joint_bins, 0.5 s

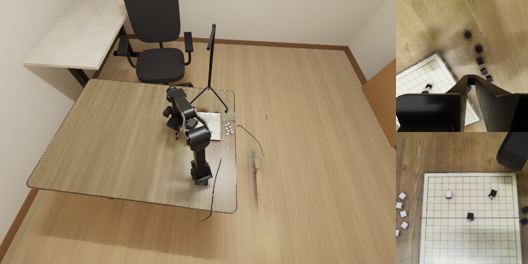R joints 26 98 69 -62 0 -126, 269 133 73, 0 0 -100, 46 89 0, 8. Camera -199 3 865, 48 4 -88, 9 -100 0

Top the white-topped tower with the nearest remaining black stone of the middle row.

124 127 128 127 128 129 10
